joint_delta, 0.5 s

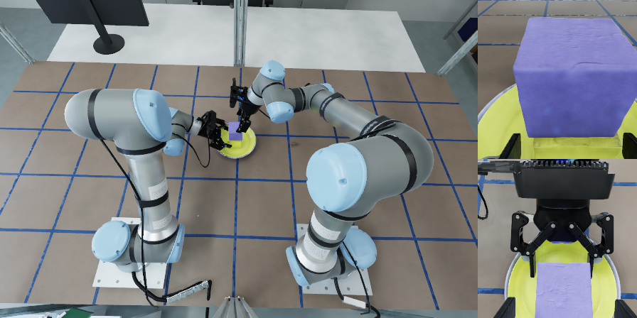R joints 106 -76 103 -125 -71 -73, 496 2 162, -1 34 -94, 100 0 -1, 88. L joints -89 -121 -124 -25 33 90, 494 31 46, 0 -85 -53, -100 0 0, 88. Camera -113 1 996, 47 -1 -88, 2 -100 2

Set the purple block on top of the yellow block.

R497482483534500497500 L530557493403501555500
